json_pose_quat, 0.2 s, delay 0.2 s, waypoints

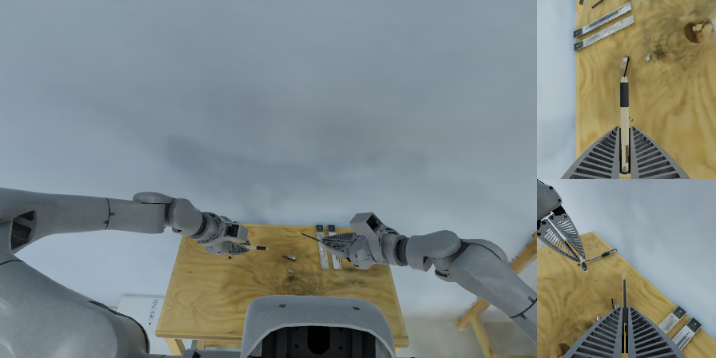R 471 -112 166, 51 58 -63, 79 -62 6, 3. L 505 121 84, 34 -44 -84, -90 11 -42, 9. Camera -91 42 946, 72 2 -69, 4 -100 2
{"right": {"position": [0.471, -0.112, 0.166], "rotation": [0.160, -0.807, -0.408, -0.397], "gripper": 0.003}, "left": {"position": [0.505, 0.121, 0.084], "rotation": [0.006, 0.601, -0.746, 0.287], "gripper": 0.009}}

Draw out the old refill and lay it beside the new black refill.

{"right": {"position": [0.485, -0.173, 0.116], "rotation": [0.087, -0.852, -0.187, -0.481], "gripper": 0.000}, "left": {"position": [0.485, 0.120, 0.065], "rotation": [0.010, 0.714, -0.690, 0.118], "gripper": 0.005}}
